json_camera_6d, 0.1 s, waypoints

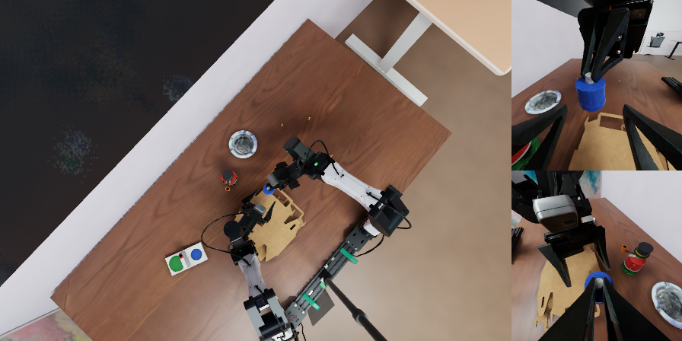R 53 60 1157, -74 52 42, -52 -84 14, 11. L 32 101 1188, 57 -78 28, 82 57 -8, 73. Camera 1345, -1 -13 -99
{"right": {"position": [0.053, 0.060, 1.157], "rotation": [-0.434, 0.113, -0.894, -0.516, -0.844, 0.144], "gripper": 0.011}, "left": {"position": [0.032, 0.101, 1.188], "rotation": [0.092, -0.276, -0.957, 0.820, 0.566, -0.084], "gripper": 0.073}}

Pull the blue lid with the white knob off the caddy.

{"right": {"position": [0.053, 0.060, 1.157], "rotation": [-0.434, 0.107, -0.894, -0.507, -0.850, 0.145], "gripper": 0.000}, "left": {"position": [0.035, 0.092, 1.195], "rotation": [0.081, -0.288, -0.954, 0.836, 0.541, -0.092], "gripper": 0.062}}
